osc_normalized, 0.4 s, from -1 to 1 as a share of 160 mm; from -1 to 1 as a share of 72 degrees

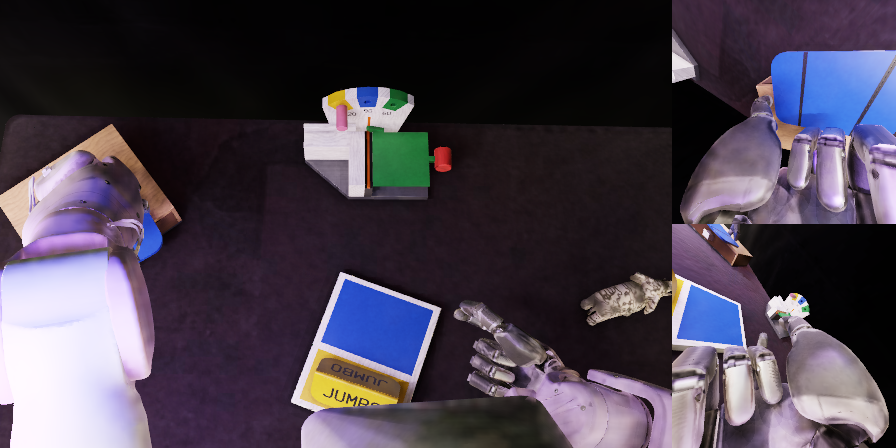R 364 -109 121, 57 82 0, 4 -3 100, 31, tips -57 -74 197, -51 -110 196, -28 -77 100, -9 -79 93, 10 -87 83. L 529 379 87, -6 -20 -98, 26 94 -21, 84, tips -64 50 198, -63 148 199, -23 75 103, -3 77 97, 16 85 87. Camera 172 64 1050, 33 -1 -95, -2 -100 0

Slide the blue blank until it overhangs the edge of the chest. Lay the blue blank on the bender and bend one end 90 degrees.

[0.388, -0.121, 0.114, -0.199, -0.348, 0.196, 0.09, -0.010, 0.025, 0.007, -0.012, -0.027, 0.009, 0.000, 0.000, 0.000, 0.000, 0.000, 0.000, 0.000, 0.000, 0.000, 0.000, 0.000, 0.000, 0.000, 0.000, 0.000, -0.81, 0.000, 0.000, 0.000, 0.000, 0.000, 0.000, 0.000, 0.000, 0.000, 0.000, 0.000, 0.000, 0.000, 0.000, 0.000]
